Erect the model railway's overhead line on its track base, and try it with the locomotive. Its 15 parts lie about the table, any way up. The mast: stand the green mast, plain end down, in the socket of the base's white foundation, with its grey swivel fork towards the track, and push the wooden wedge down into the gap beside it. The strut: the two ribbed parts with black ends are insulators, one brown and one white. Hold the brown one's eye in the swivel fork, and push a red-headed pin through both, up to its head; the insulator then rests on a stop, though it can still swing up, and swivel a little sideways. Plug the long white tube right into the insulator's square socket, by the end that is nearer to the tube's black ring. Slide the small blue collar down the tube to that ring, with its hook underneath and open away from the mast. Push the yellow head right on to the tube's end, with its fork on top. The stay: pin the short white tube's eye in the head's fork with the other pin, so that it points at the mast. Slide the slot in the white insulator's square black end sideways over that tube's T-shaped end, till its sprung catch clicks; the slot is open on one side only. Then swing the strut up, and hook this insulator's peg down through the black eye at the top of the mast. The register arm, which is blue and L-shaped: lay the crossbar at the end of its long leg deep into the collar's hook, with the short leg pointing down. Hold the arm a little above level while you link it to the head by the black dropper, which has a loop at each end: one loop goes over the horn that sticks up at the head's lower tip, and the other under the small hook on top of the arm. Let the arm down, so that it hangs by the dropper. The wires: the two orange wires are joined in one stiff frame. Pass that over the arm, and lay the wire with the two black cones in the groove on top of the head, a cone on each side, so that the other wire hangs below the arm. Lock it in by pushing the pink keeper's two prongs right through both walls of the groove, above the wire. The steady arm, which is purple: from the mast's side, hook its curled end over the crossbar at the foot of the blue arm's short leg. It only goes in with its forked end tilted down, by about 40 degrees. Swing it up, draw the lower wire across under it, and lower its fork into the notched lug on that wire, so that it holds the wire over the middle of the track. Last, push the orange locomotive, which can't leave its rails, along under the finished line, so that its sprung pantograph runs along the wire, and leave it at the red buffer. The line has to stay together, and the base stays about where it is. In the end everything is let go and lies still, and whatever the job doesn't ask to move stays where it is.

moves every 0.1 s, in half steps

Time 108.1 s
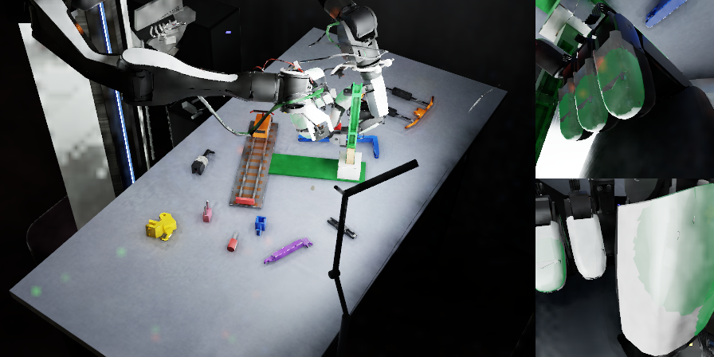C545 R523728525488599500484498401031 L540733528439549437569571489014

L496500484
L497498490
L499498494
L500498496
L500498496
L500500496
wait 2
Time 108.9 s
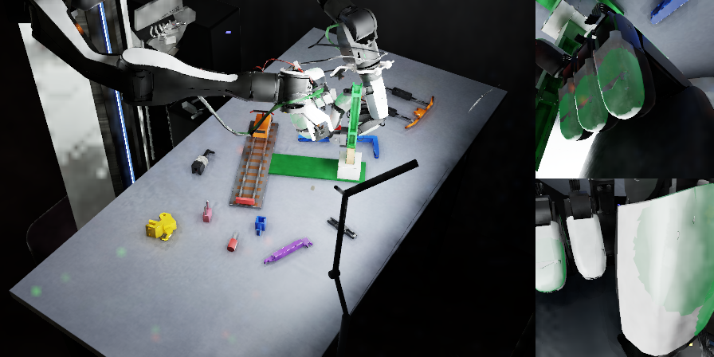C545 R523728525488599500484498401031 L539733527439549437569571488014

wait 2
L500500498500500500522
L500500500500500500522
L500500500500500500516
L500500500500500500510
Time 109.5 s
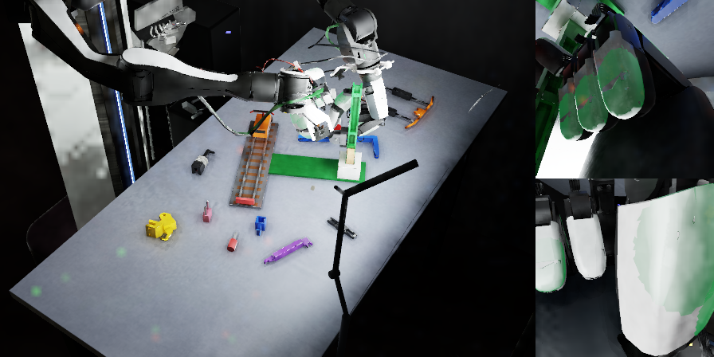C545 R523728525488599500484498401031 L539733527439549438569571488022

L500500500500500500508
L500500500500500500506
L500500500500500500506
L500500500500500500505
L500500500500500500505
L500500500500500500505
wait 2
R502482500 L506496515
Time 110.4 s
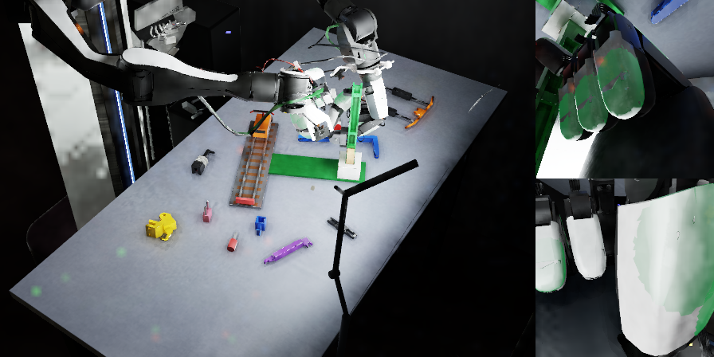C545 R523728525488599500484498401031 L539733527439549438569571488025

R504464502 L513492531
R506446501 L521488548
R510434503 L529486563
R494442485500506498500 L531492579505492493500
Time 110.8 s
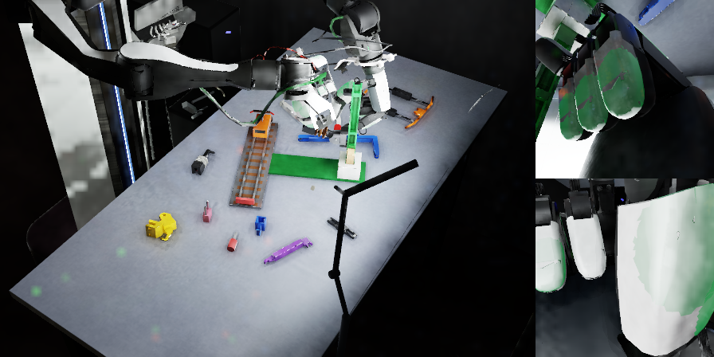C545 R524719525488599501483499402031 L542731533439549438569571487026

R476454462498514498500 L527498588507488487500
R466460447496518496500 L522502594508490483500
R455478436496522496500 L516504589510490479500
R447494435498526496500 L511508585512490477500
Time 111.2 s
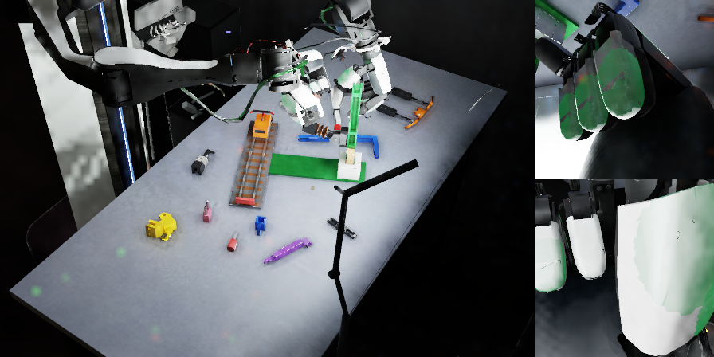C545 R518712517489599500470497405031 L545731545449557435578563494026

R441502436500526496500 L507510580510492477500
R456502450500518496500 L505506562508494483500
R458506450500520496500 L503510562510494483500
R456508446500524496500 L503514564510494479500
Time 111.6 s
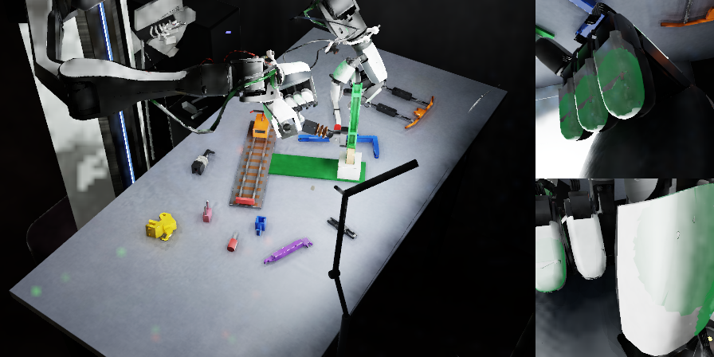C545 R511713507492600502457498410031 L545733554460565435585553500026

R445512439500526498500 L498520573511494475500
R458508450498518498500 L500512558510496483500
R461512452500520498500 L501516564514498482500
R456516450504524496500 L505520568516496478500
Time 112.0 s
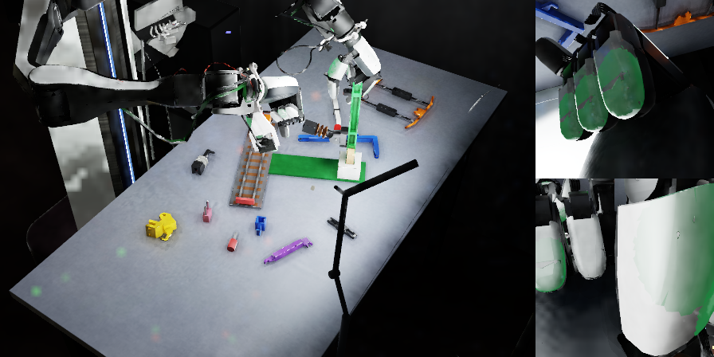C545 R503715498494600503445499417031 L545736562471572437591541505026

R448522443504528496500 L500528578520496476500
R445524434502530496500 L502526578519498474500
R447524433502532496500 L505526580521500474500
R449522439502530496500 L506524576519500474500
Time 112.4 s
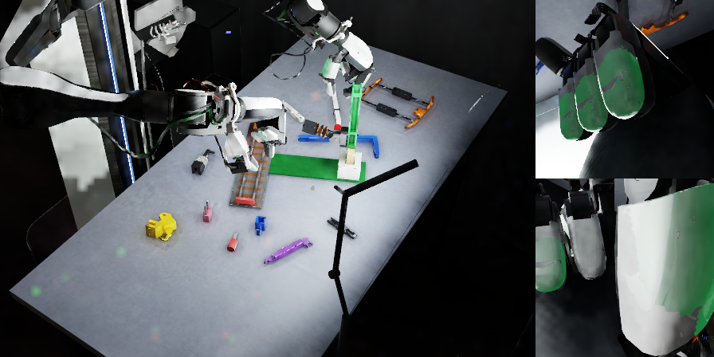C545 R494720488497600506430502428031 L545741573485581443596525511026

R447520439498530496500 L505520568517502474500
R447520439498530496500 L505518562517508474500
R450520445498528498500 L504516554515508474500
R464512462498518500500 L502510540512506483500
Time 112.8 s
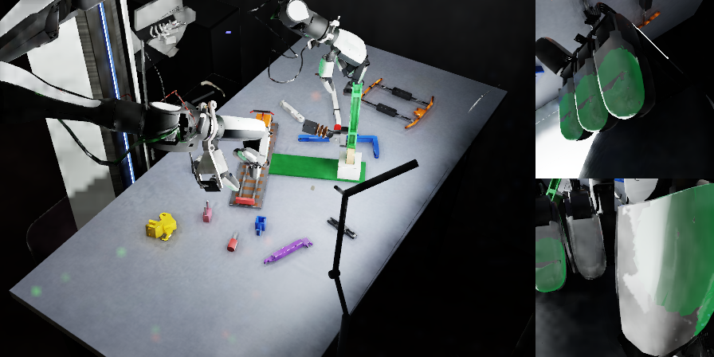C545 R486724477500600505419503442031 L546744583497586449599509509026

R471508469496514500500 L499516524509506489500
R475506474496514500500 L499520510503506492500
R475506476496514500500 L497524510503506492500
R478506478498510500500 L494524505503506494500
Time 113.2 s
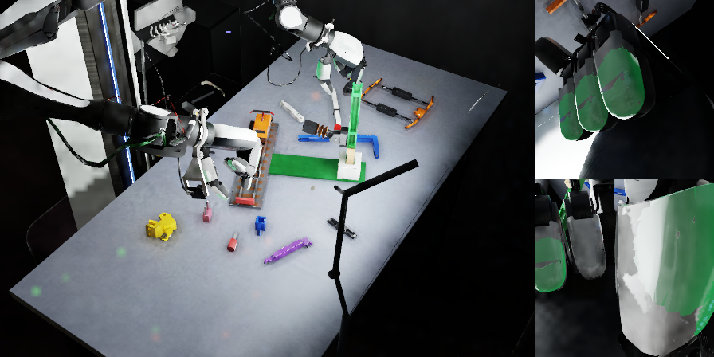C545 R482726472500600503414501449031 L545747584500586449600504506026

R480504482498508500500 L497520506504504496500
R484504486498508500500 L498514504504504496500
R487502487498506500500 L503510506504504496500
R489504489498506500500 L503510506501502494500
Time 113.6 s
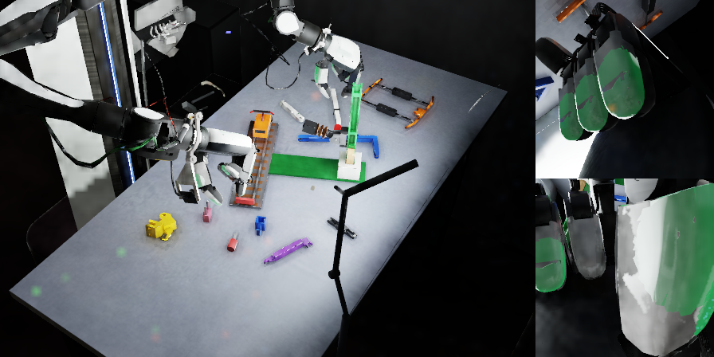C545 R479727469500600501412501453031 L544750584500586449600502504026

R489504489 L503510506
R487504491500506500500 L503510506504502496500
R491502495 L502506504
R496500496 L504502504
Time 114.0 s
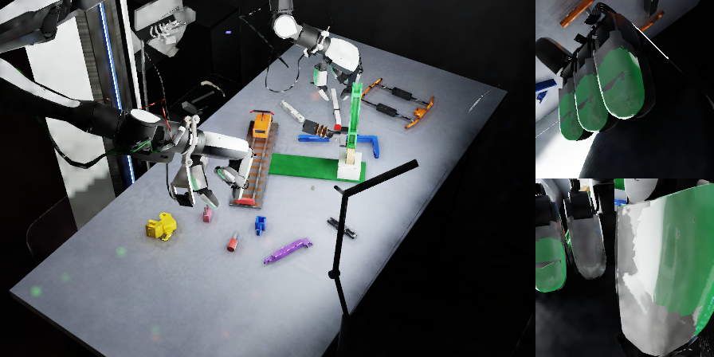C545 R477727468500600501411501455031 L544752584501586450600501503026

L505498506
L505498506
L507496505
L507496505
L504498504
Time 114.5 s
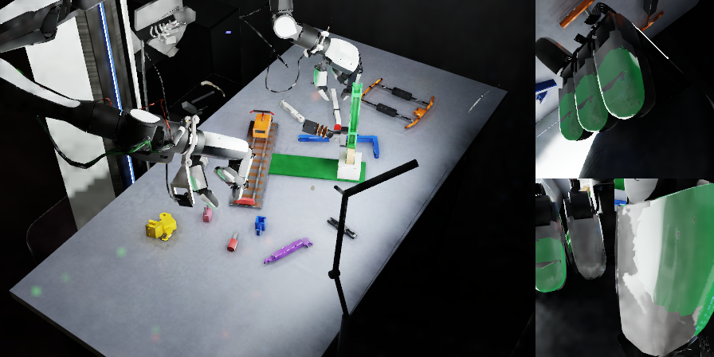C545 R477727468500600501410501456031 L544752584501587450600501503026

L504498504
hold
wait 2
L500512498
L500522496
